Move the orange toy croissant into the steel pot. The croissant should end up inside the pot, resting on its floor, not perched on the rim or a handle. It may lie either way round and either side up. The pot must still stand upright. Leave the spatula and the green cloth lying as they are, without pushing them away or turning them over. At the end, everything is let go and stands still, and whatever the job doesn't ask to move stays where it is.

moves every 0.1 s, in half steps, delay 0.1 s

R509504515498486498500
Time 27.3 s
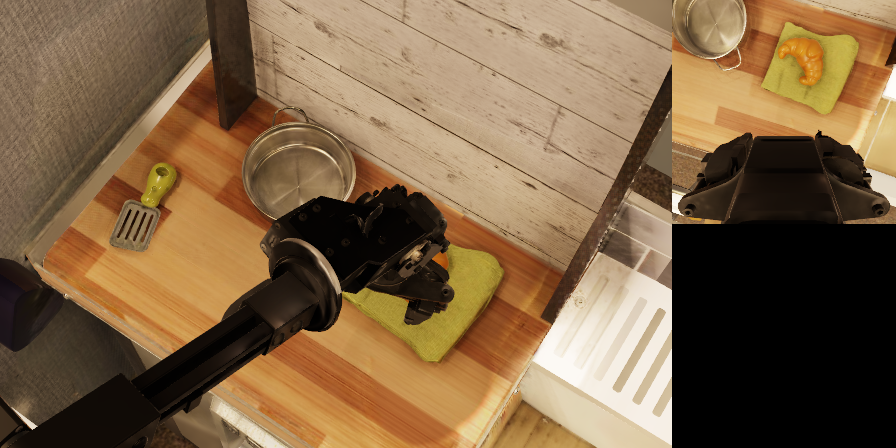C565 R511687323497599514405493529049

R517516531494470497500
R524526544490462497500
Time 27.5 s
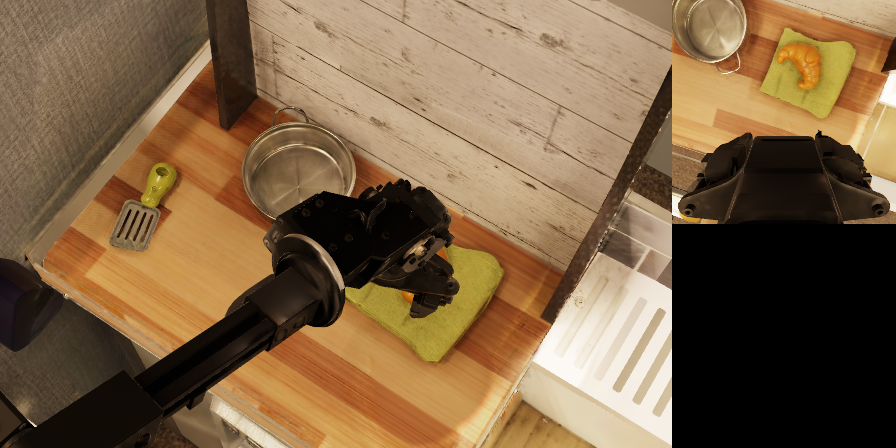C565 R513687325498599515403495525049

R523536552488460499500
R523546552490462499500
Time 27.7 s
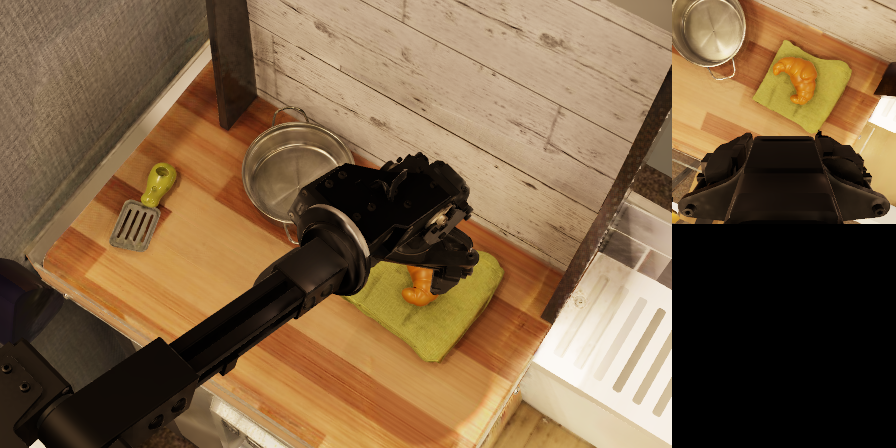C565 R516688330499599512401497514049

R522552548490462497500
R511538527492476499500
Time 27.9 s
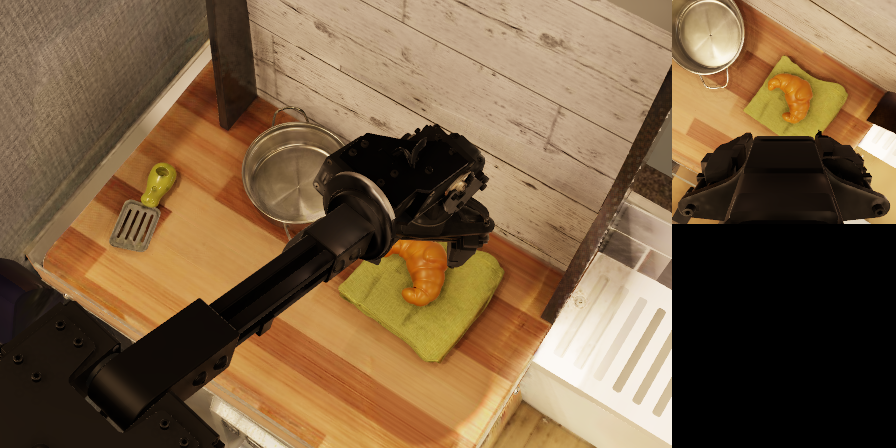C565 R519692335499600509400498502049

R504538520492478501500
R508542521494474499500
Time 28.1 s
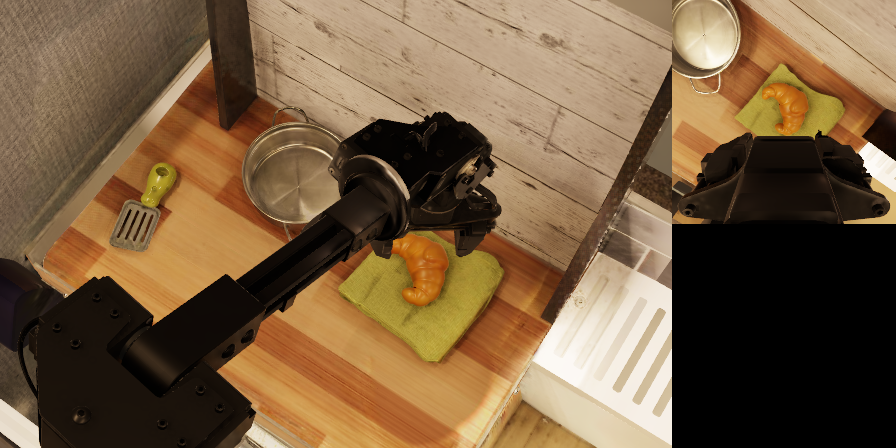C565 R521694337499600507400499495049

R508546521494476499500
R501534514494482499500
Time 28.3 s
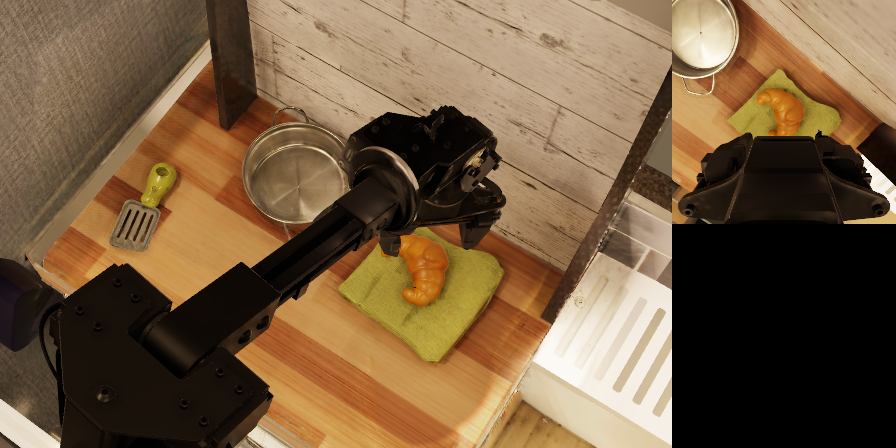C565 R522698339498600504401499486049

R497530506494484499500
R494532503496482498500
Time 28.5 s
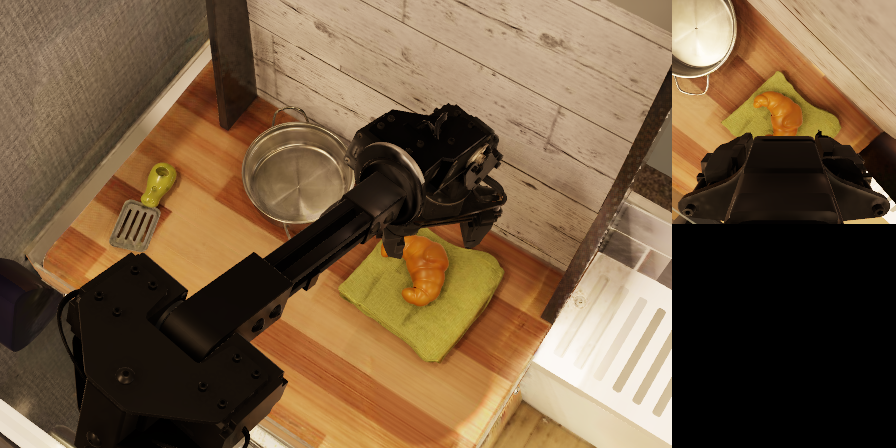C565 R522700340498600503401499483049

R494532501496482498500
R494530499496484500500
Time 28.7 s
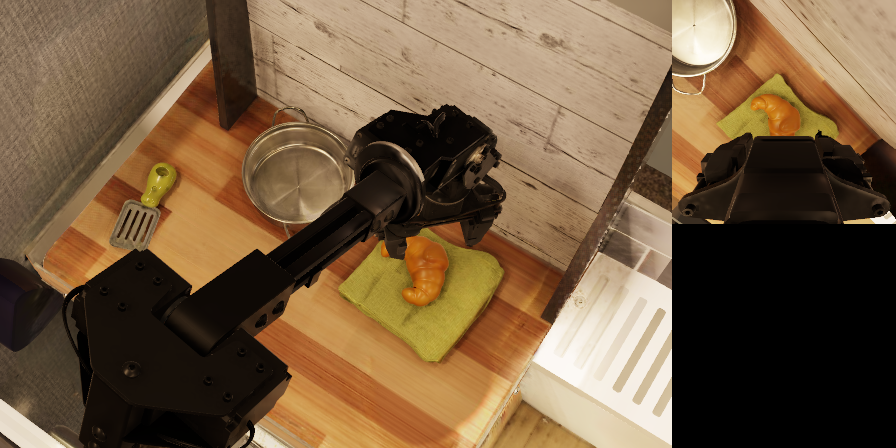C565 R523701341499600503402500480049

R494528499496486500500
R494528499494486499500
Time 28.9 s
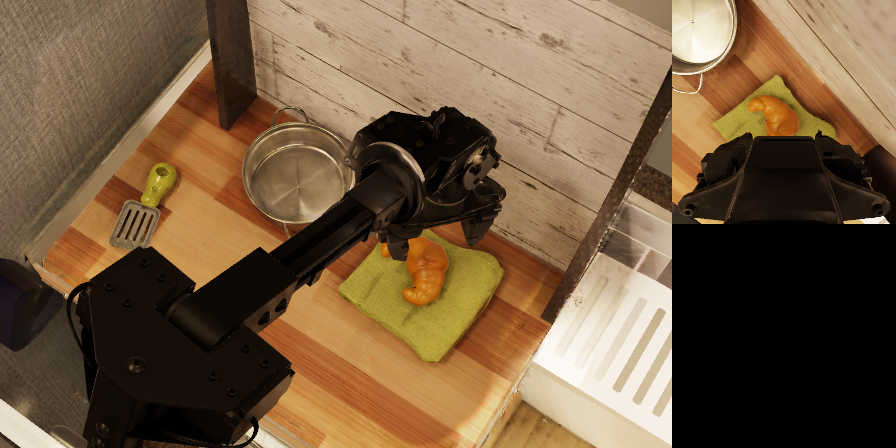C565 R523703341500600503403501476049

R494528499494486499500
R490526501496488500500
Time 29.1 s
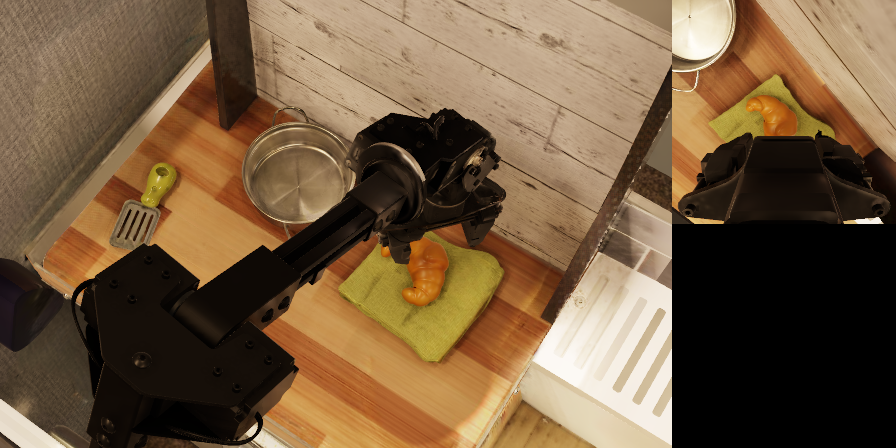C565 R523704341501600502404501474049

R492520499496490500500
R492516497496492500500
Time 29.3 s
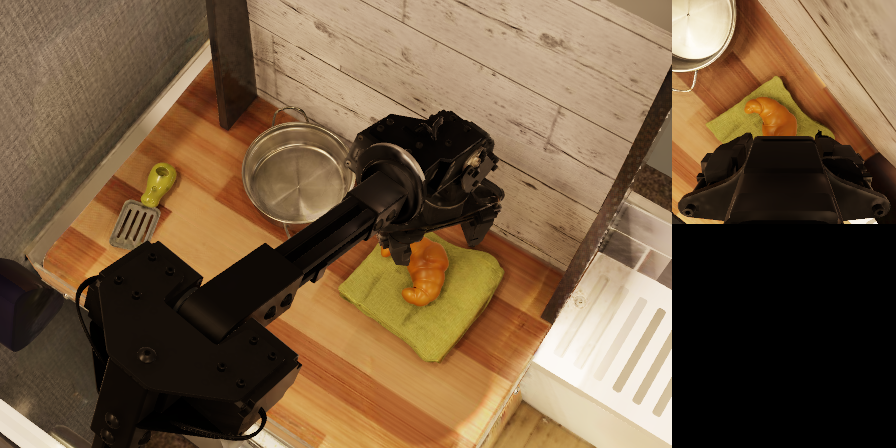C565 R523705341501600502404502472049

R492516497498494500500
R492514497498494500500
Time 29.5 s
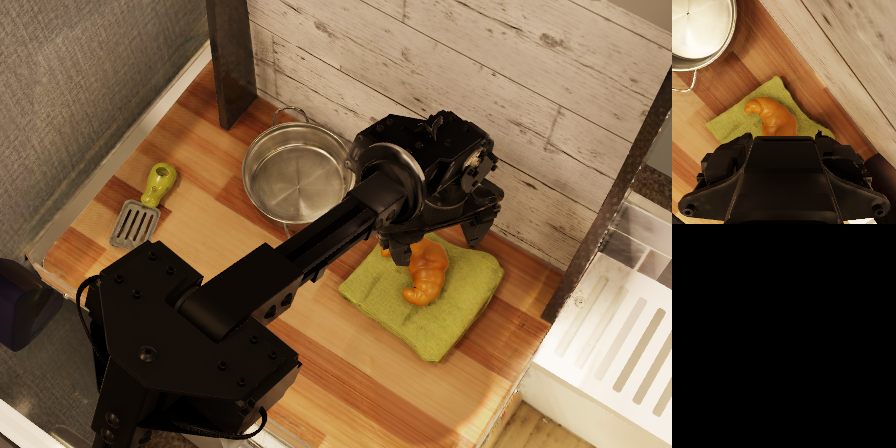C565 R524705341501600502404502472049

R492512499496494502500
R492512497496494502500
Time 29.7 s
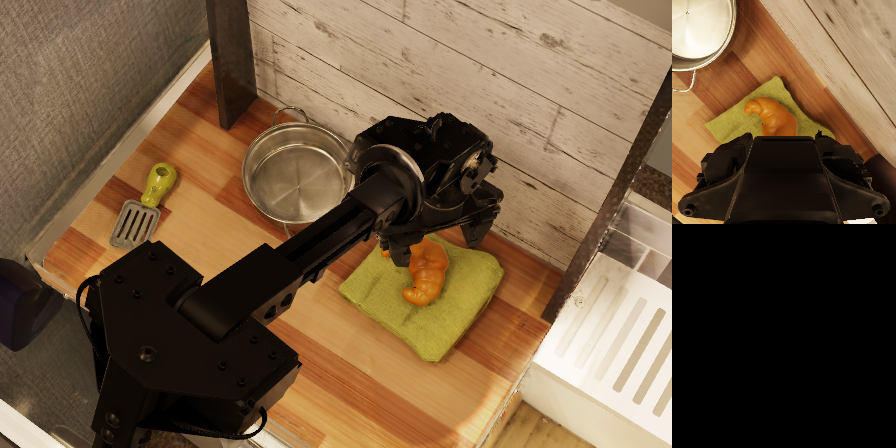C565 R523705341501600502404502471049

R494510499
R496506498
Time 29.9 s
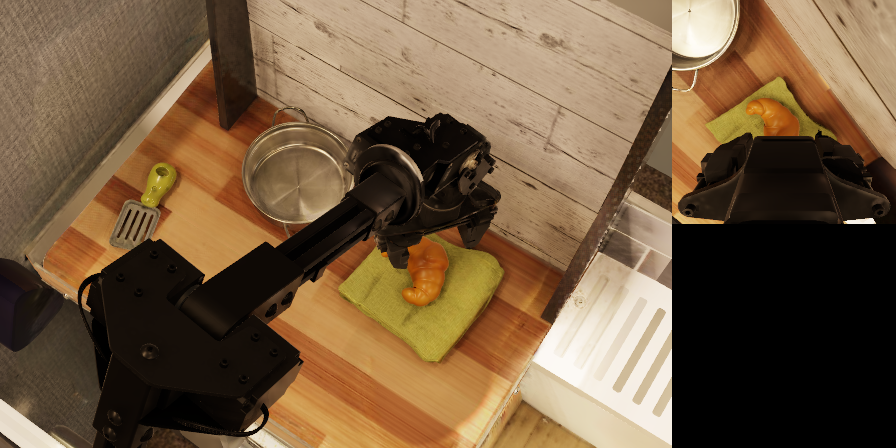C565 R523706341501600501405501470049

hold
hold
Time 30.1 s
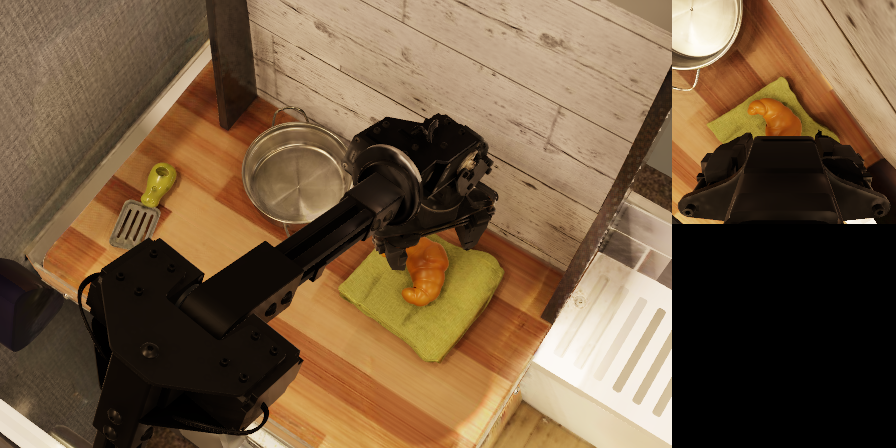C565 R523707341500600501405501469049

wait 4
R504516496
R507530493
R505536493
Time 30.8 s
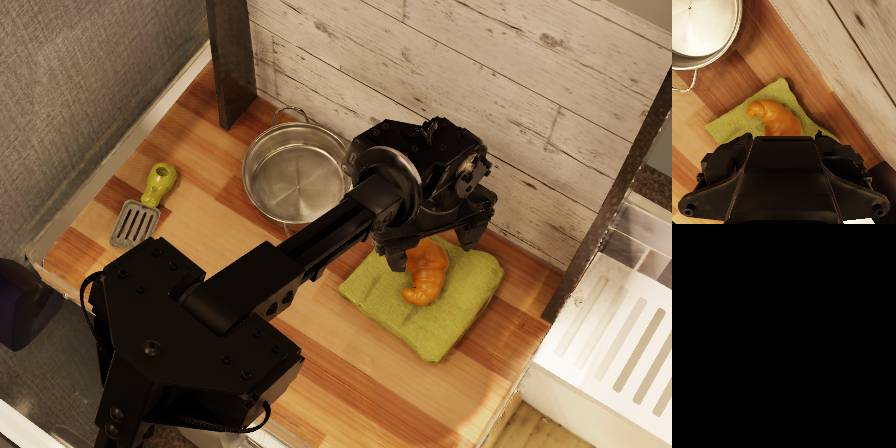C565 R523709341501600501405501468049

R503534494
R504524496
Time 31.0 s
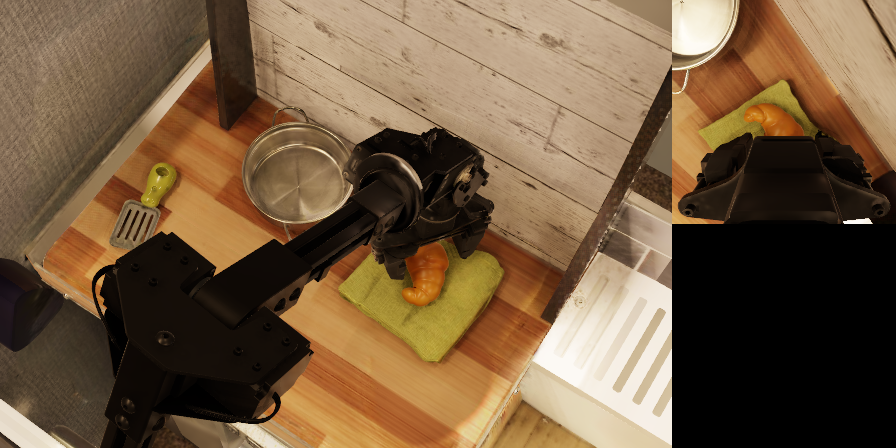C565 R523712341501600501405501468049

R504516496
R504508496500502500460
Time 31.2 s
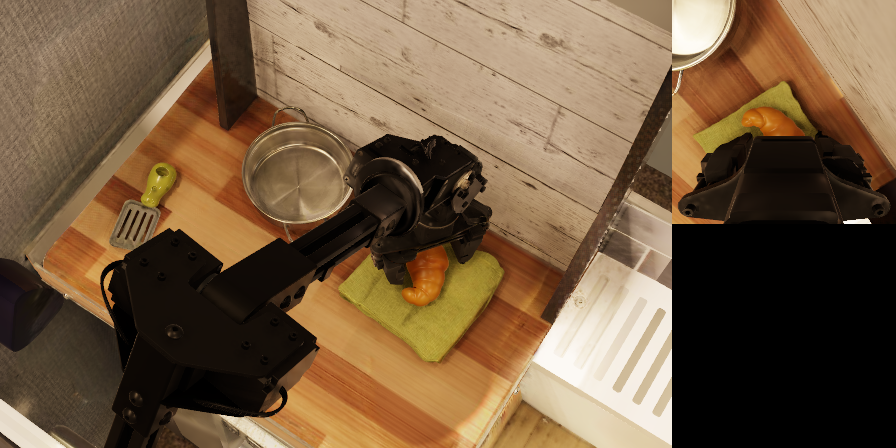C565 R523714341501600501406501467049

R504502496500502500460
R506500497502502500465
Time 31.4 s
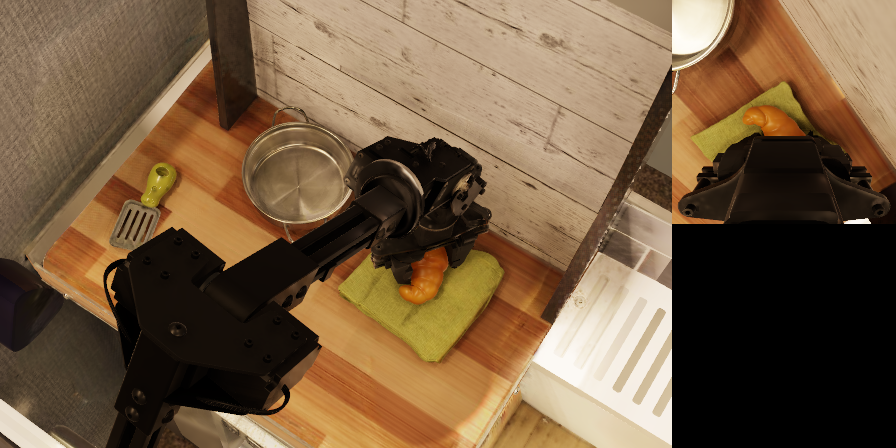C565 R522715341500600501406501467035

R504500498500502500467
R504500498500502500468
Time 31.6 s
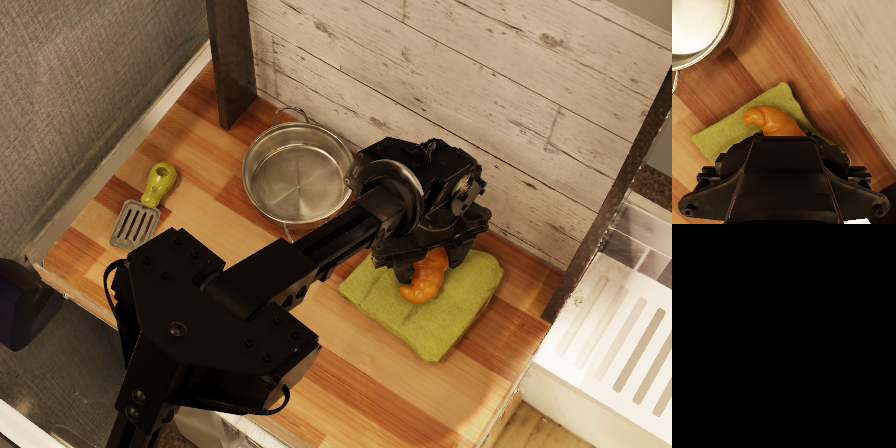C565 R523715341501600501406501467033

R504500496500502500468
R506484503504502498490
R511470509508502495490
R507458505502500498490
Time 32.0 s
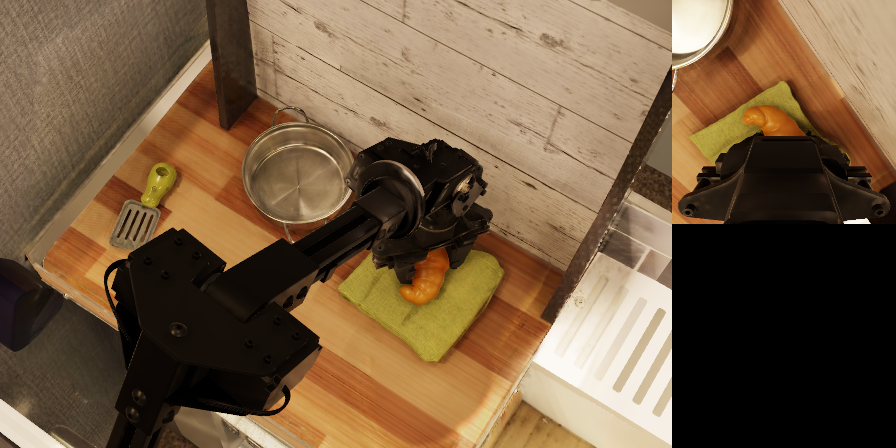C565 R523715341501600501406501467033

R502448502496500502490
R478456518
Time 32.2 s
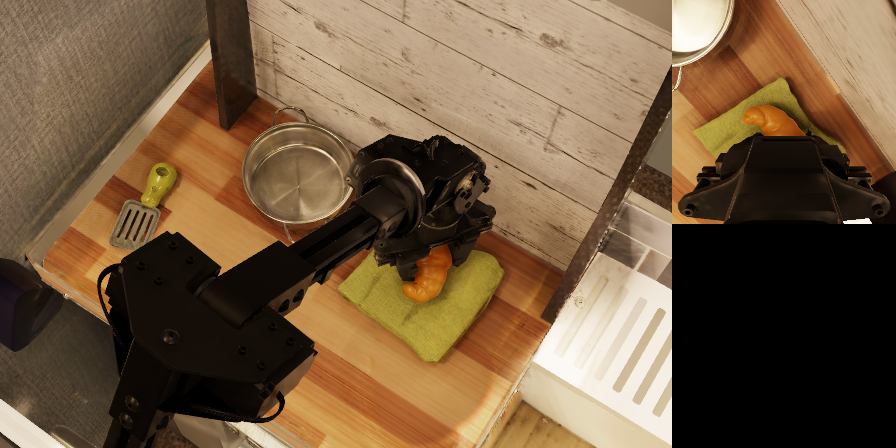C565 R523711340499600500405499468033

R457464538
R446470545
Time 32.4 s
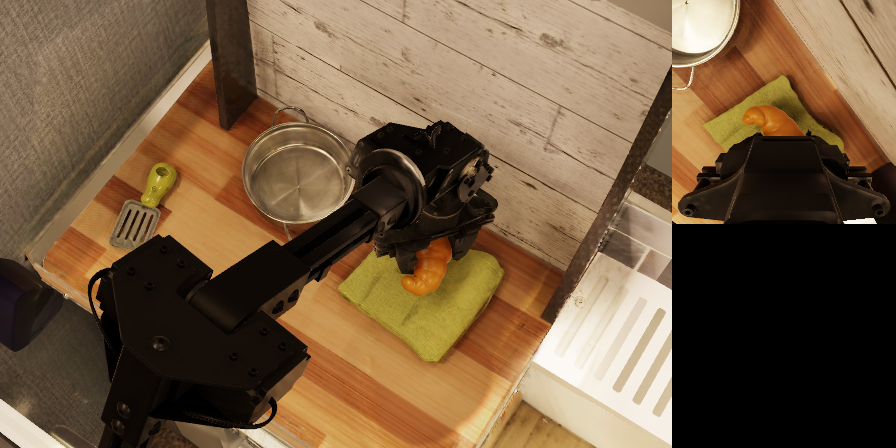C565 R522709342500600500405500469026

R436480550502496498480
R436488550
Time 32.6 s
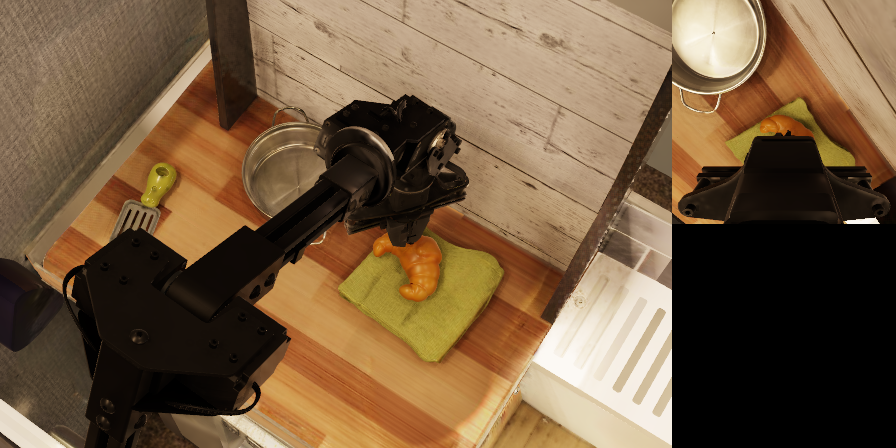C565 R516707346500600500405500469000

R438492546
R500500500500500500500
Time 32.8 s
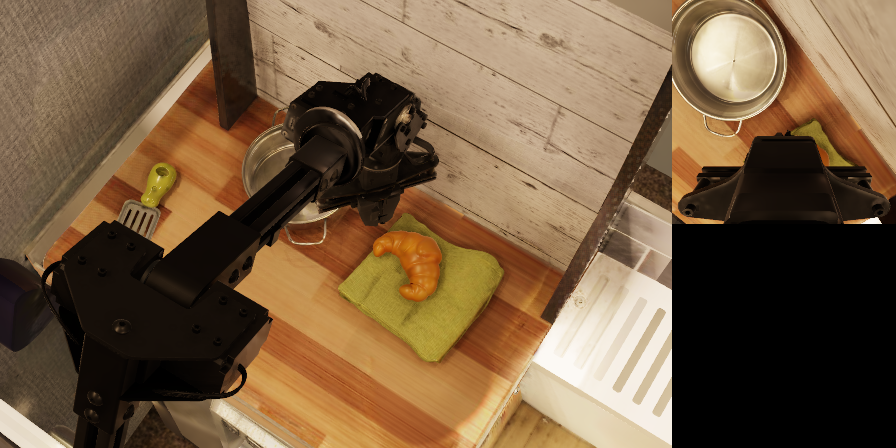C565 R510706350500600500405500469000

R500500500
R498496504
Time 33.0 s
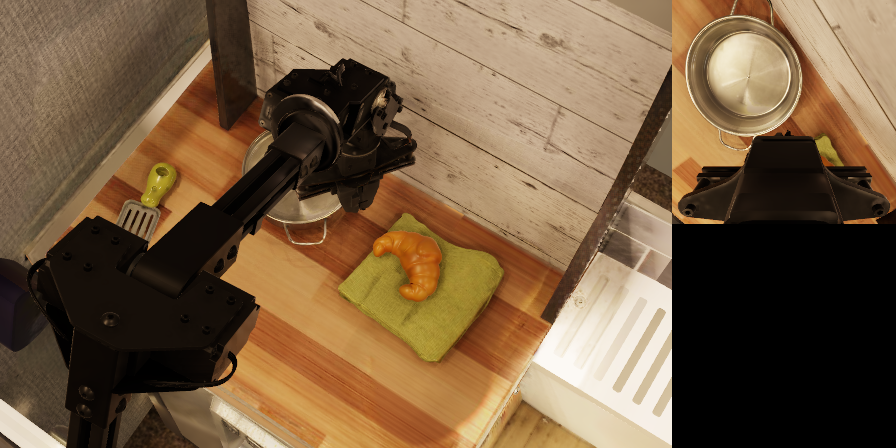C565 R509706351500600501405500468000

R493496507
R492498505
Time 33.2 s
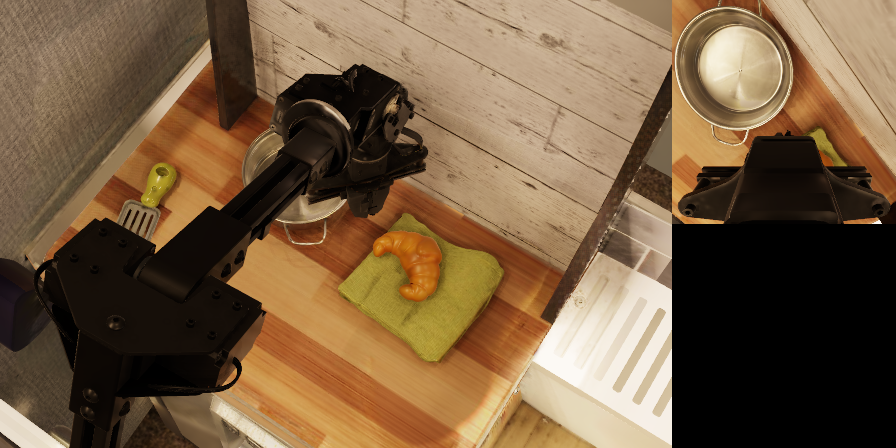C565 R509706351500600501405500470000

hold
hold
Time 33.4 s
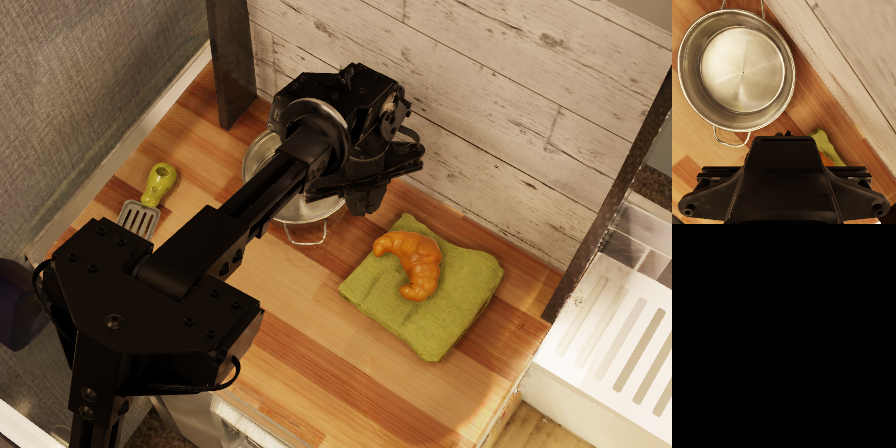C565 R509706351500600501405500470000

R519490486500498500540
R539484470500498500540
R551484463502500500538
